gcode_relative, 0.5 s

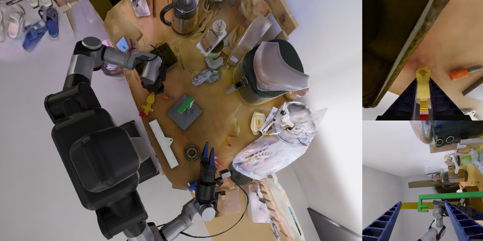R 378 -160 293, 57 79 20, -2 26 -96, 88. L 255 219 23, -12 -12 -98, 67 -74 1, 24. Camera 281 -58 1347, 3 5 -100, 90 -44 1

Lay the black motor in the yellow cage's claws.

T1 G91 G1 X0.1 Y0.0 Z0.3 A0.0 B0.0 C0.0 S88.7
T2 G91 G1 X0.7 Y0.0 Z0.3 A0.0 B0.0 C0.0 S43.1
